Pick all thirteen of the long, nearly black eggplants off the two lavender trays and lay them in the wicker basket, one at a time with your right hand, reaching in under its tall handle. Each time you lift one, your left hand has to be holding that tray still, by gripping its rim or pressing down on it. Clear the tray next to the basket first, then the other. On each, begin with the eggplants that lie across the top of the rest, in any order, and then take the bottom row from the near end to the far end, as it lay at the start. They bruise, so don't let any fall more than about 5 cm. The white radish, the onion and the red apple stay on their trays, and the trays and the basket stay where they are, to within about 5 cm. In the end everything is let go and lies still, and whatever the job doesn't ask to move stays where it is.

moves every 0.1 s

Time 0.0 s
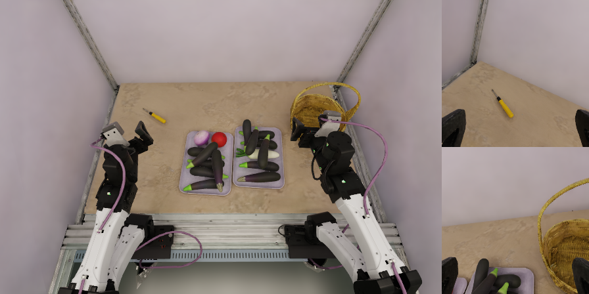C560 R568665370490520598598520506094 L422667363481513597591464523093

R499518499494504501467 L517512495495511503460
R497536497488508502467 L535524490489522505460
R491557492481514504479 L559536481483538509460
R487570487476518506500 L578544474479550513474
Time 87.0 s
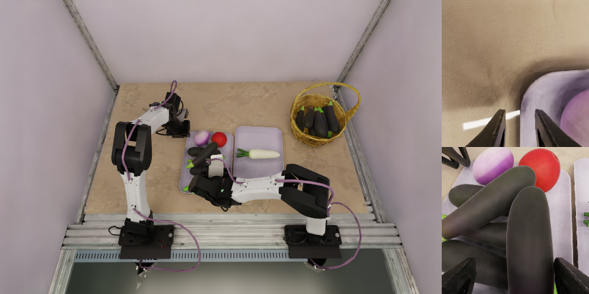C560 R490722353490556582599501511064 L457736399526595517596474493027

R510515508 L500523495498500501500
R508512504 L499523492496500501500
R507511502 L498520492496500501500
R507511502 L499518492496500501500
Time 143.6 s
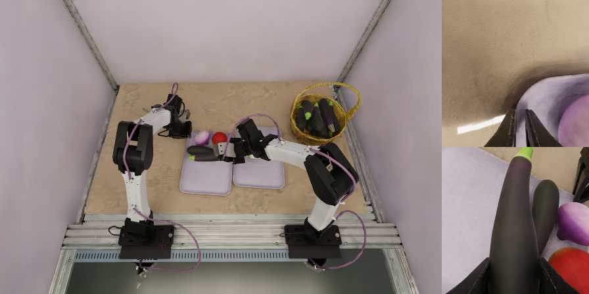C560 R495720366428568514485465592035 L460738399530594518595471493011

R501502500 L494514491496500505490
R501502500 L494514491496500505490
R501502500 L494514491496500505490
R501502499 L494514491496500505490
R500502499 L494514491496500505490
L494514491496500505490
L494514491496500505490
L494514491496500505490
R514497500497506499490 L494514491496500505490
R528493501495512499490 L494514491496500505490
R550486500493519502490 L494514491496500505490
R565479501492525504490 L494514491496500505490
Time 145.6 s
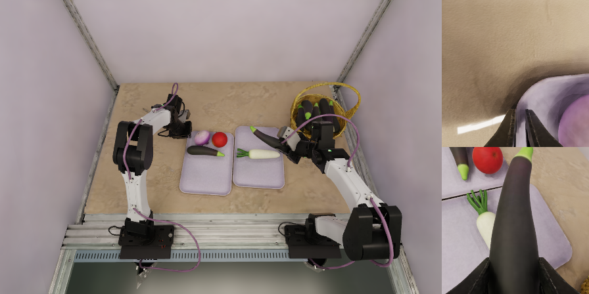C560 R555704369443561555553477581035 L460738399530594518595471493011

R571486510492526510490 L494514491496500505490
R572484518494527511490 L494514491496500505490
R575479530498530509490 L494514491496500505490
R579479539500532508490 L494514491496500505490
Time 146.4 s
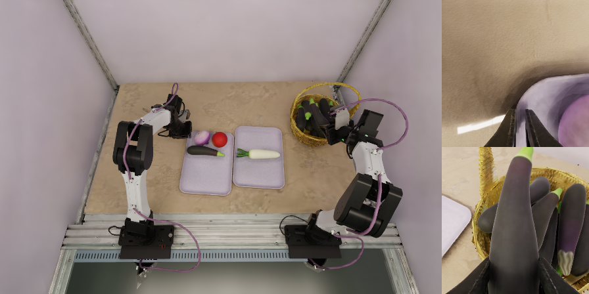C560 R601699390477560576594493534035 L460738399530594518595471493011

R550502561499527504490 L494514491496500505490
R539510550499520503490 L494514491496500505490
R522522530499512502490 L494514491496500505490
R509529516499505501490 L494514491496500505490
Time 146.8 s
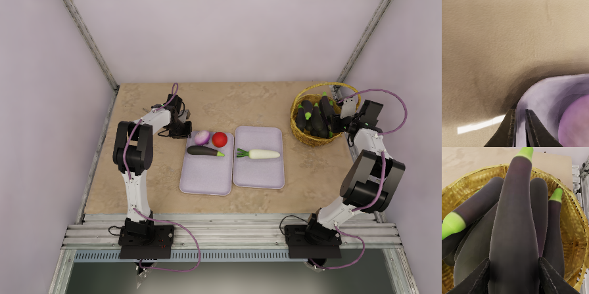C560 R611705402488563577599498517035 L460738399530594518595471493011

R502523508499501500490 L494514491496500505490
R498519503 L494514491496500505490
R498513503 L494514491496500505490
R498509504 L494514491496500505490
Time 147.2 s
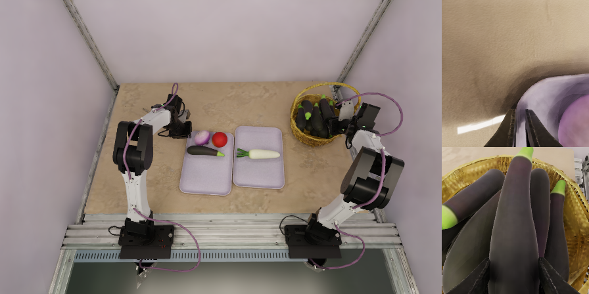C560 R611709402488563577599499516035 L460738399530594518595471493011

R499507505 L494514491496500505490
R499506505 L494514491496500505490
R498507504 L494514491496500505490
R498507504 L494514491496500505490
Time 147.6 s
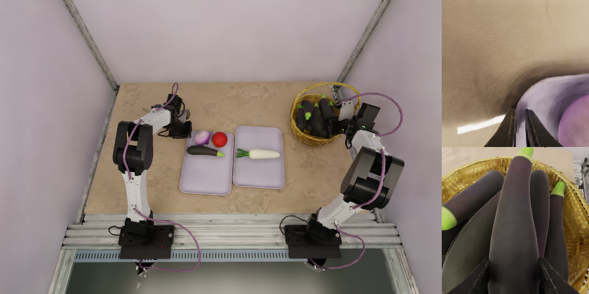C560 R611709402488562577599498516035 L460738399530594518595471493011

R498507503 L494514491496500505490
R499506502 L494514491496500505490
R501503501 L494514491496500505490
L494514491496500505490
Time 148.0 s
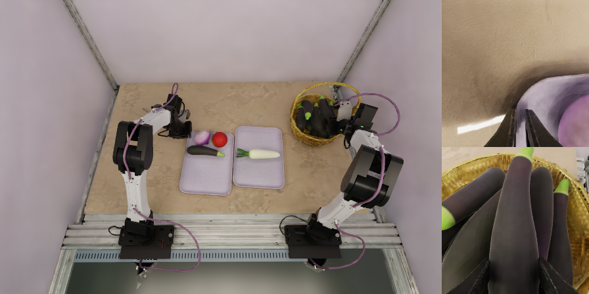C560 R611711403488563577599498517035 L460738399530594518595471493011

L494514491496500505490
L494514491496500505490
L494514491496500505490
L494514491496500505490
R500499500499500501515 L494514491496500505490
R500499500499500501515 L494514491496500505490
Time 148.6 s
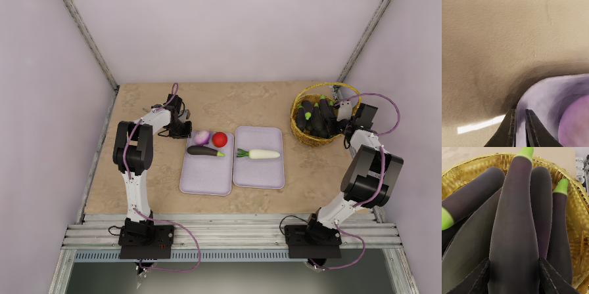C560 R611711403489563577599498516041 L460738399530594518595471493011

R500499500500500501514 L494514491496500505490
L494514491496500505490
L494514491496500505490
L494514491496500505490
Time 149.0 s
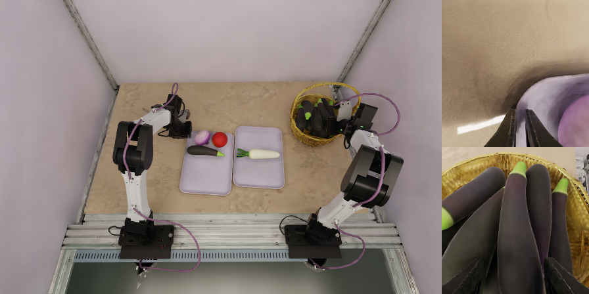C560 R611711403489563577599499516048 L460738399530594518595471493011

R498487495498499501500 L494514491496500505490
R495474489497498501500 L494514491496500505490
R489463485497496500500 L494514491496500505490
R484452483498494497500 L494514491496500505490
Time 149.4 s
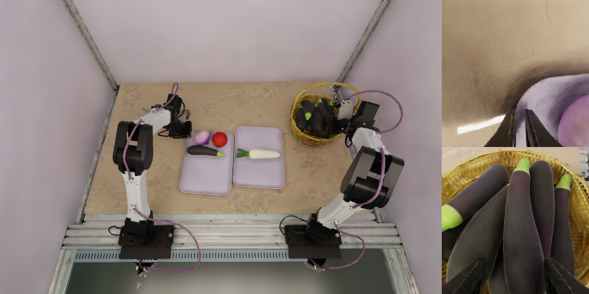C560 R610709401487567574599501516048 L460738399530594518595471493011

R463460478499488493500 L494514491496500505490
R444474474498483489500 L494514491496500505490
R426490473497478487500 L494514491496500505490
R421501472496477486500 L494514491496500505490
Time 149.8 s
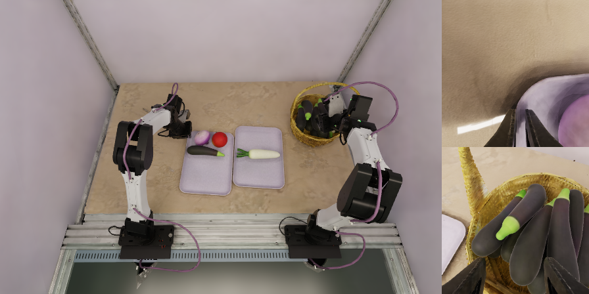C560 R596697397481566573595494529048 L460738399530594518595471493011

R423509475497478486500 L494514491496500505490
R425510478499480486500 L494514491496500505490
R425516480500480487500 L494514491496500505490
R426519483500480487500 L494514491496500505490
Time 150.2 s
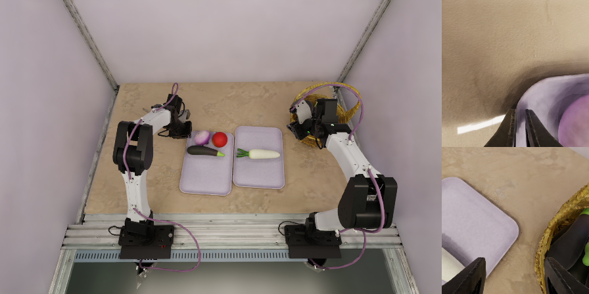C560 R564701390469571563582486556048 L460738399530594518595471493011

R426514487503480487500 L494514491496500505490
R425508491506480488500 L494514491496500505490
R423511491507480488500 L494514491496500505490
R423513491507480489500 L494514491496500505490
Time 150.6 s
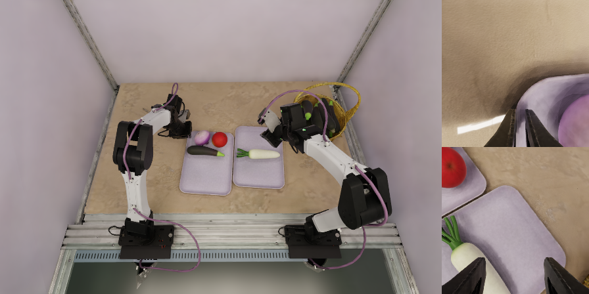C560 R541704385462574556566479572048 L460738399530594518595471493011

R422513491508479489500 L494514491496500505490
R421510492509479490500 L494514491496500505490
R419506493510479491500 L494514491496500505490
R418506492510478491500 L494514491496500505490
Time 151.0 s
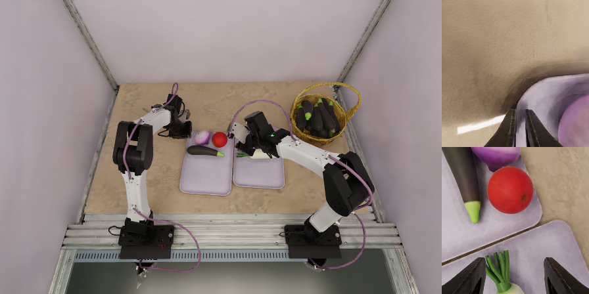C560 R511713377456578545540473587048 L460738399530594518595471493011

R425508494510480493500 L494514491496500505490
R432510496509482494500 L494514491496500505490
R456514499506489496500 L494514491496500505490
R475515500503494497500 L494514491496500505490
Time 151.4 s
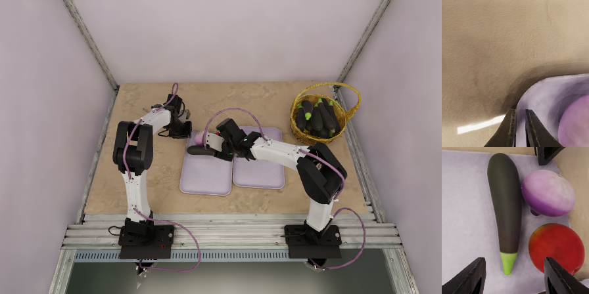C560 R491720373453580538522469592048 L460738399530594518595471493011

R490507503502498499500 L494514491496500505490
R496499506503499500500 L494514491496500505490
R496493506504499501500 L494514491496500505490
R496492506504499501500 L494514491496500505490
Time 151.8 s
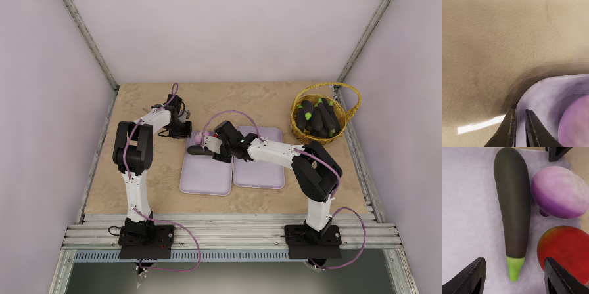C560 R490723373454581537521470593048 L460738399530594518595471493011

R496492506504499501500 L494514491496500505490
R496492507504499501500 L494514491496500505490
R496492506504499501500 L494514491496500505490
R497494505503499501500 L494514491496500505490
R499497503 L494514491496500505490
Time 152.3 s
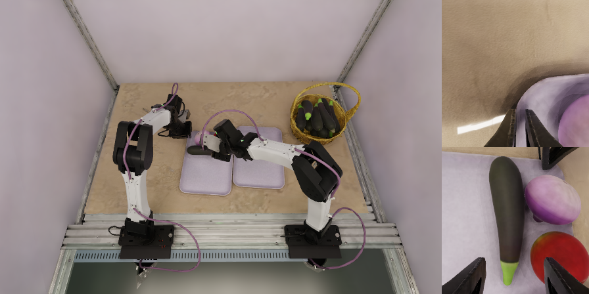C560 R489721374453579539520467592048 L460738399530594518595471493011

L494514491496500505490
L494514491496500505490
L494514491496500505490
L494514491496500505490
R495502504503498506500 L494514491496500505490
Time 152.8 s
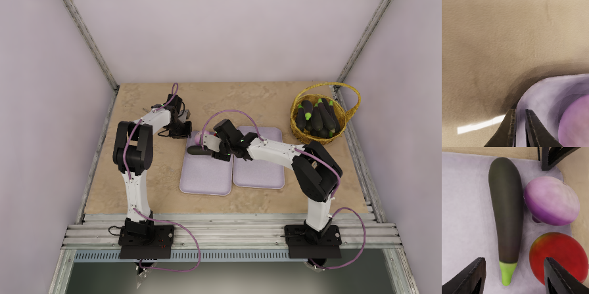C560 R489721374452579539520466592048 L460738399530594518595471493011

R489504508505495513500 L494514491496500505490
R484514512507494516500 L494514491496500505490
R483528512506493516500 L494514491496500505490
R489538510501496509500 L494514491496500505490
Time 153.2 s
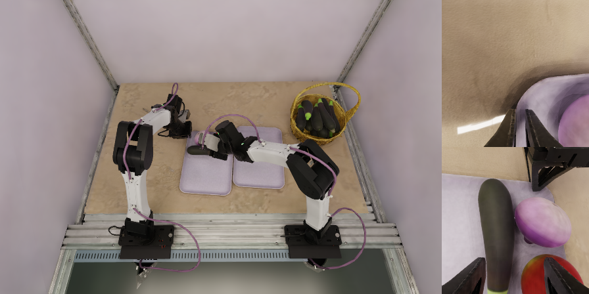C560 R484724379442569542521462590048 L460738399530594518595471493011

R493540507498499502500 L494514491496500505490
R498533501496500499500 L494514491496500505490
R501528497495500497500 L494514491496500505490
R502518497496500498500 L494514491496500505490
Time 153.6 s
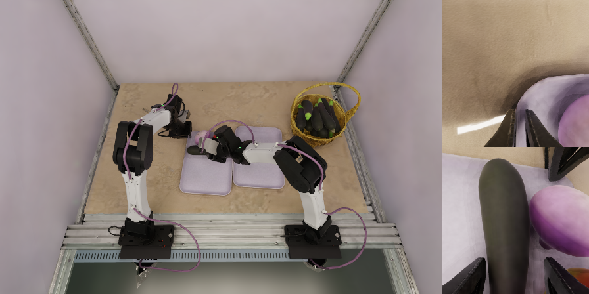C560 R483734380442571540519464591048 L460738399530594518595471494011

R502511498 L494514491496500505490
R502506499 L494514491496500505490
R502505499 L494514491496500505490
R502505499 L494514491496500505490
R502505499 L494514491496500505490
R502504499 L494514491496500505490
R502504499 L494514491496500505490
